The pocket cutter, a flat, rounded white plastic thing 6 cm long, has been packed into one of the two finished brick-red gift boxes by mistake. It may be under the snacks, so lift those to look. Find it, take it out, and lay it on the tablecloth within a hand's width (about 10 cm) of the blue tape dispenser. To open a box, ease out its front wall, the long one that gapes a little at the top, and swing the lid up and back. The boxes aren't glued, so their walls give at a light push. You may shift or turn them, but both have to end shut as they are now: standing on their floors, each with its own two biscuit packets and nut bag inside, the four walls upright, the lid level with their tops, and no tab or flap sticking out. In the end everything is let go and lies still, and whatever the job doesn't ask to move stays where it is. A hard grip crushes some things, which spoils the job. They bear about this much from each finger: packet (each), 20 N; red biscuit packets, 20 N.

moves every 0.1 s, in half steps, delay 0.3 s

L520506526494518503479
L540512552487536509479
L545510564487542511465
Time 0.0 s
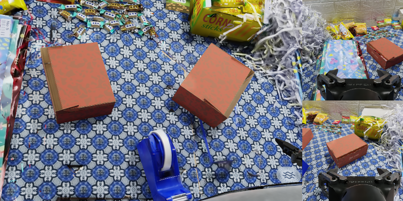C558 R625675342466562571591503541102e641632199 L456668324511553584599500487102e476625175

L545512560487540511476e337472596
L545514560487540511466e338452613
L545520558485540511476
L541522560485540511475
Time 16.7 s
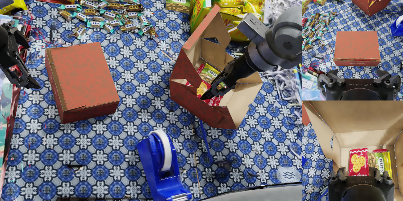C558 R588703378474596503557513581063e652563335 L485682368552583518537498407101e419569281

hold
hold
hold
R502502502
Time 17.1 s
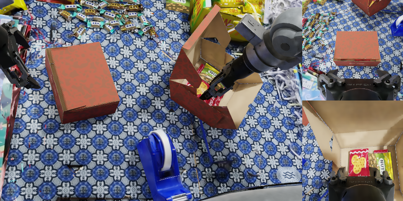C558 R588704378474596503557513581063e649561337 L485682368552583518537498407101e419569281

R504504504
R505508506
R503510506e481498510
R500512504e477498510
R500512502
R500514500
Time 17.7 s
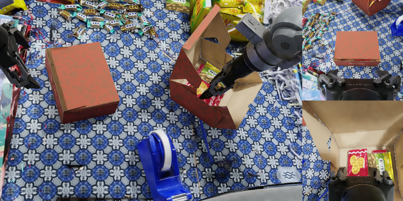C558 R588705379474596503557513581063e648562337 L485682368552583518537498407101e419569281

R500514498
R498512500
R498512500
R498512500
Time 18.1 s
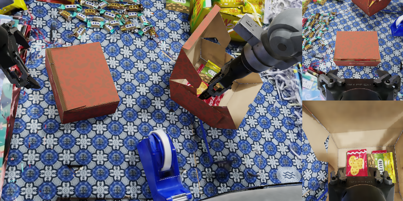C558 R588707380474596502557513581063e645562339 L485682368552583518537498407101e419569281

R498510500500498500495e487502507
R498506500500498500495e488498505
R502502500500500500492
R502500500500500500492
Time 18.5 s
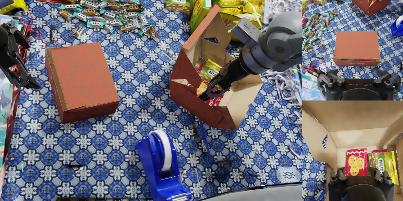C558 R588709380474596502557513581063e645564340 L485682368552583518537498407101e419569281

R500500500500500500494
hold
hold
R512454499
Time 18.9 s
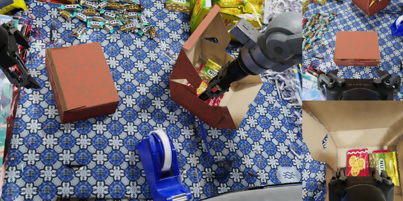C558 R588710379474596502556513582056e644563340 L485682368552583518537498407101e419569281

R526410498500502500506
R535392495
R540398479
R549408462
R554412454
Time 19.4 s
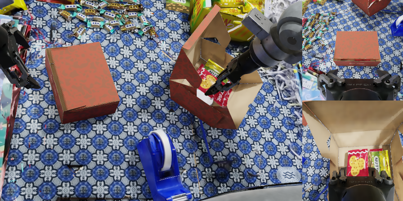C558 R591698379474597502557513581054e648555335 L485682368552583518537498407101e419569281

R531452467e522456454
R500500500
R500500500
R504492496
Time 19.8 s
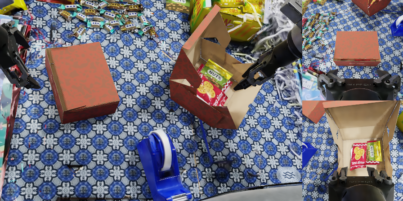C558 R601680373474597503557513581052e657542322 L485682368552583518537498407101e419569281

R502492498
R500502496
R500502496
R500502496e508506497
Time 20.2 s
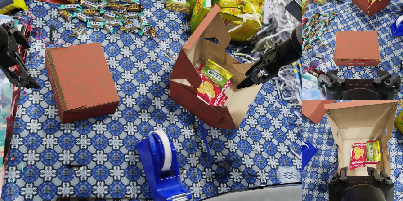C558 R601679374474596503557513581052e657541321 L485682368552583518537498407101e419569281

R484550505508508495514
R465596515517514489514
R458618496507506493510e452566572
R462614501e452576568
R483578509
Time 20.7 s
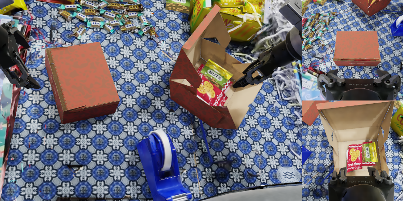C558 R600685376477597510561506579059e656544324 L485682368552583518537498407101e419569281

R491544507
R493520509
R496512506
R498506504
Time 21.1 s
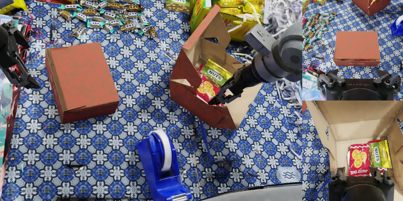C558 R594704376479597511562504578065e649556335 L485682368552583518537498407101e419569281

R498502504
R498500504
R498498504
hold
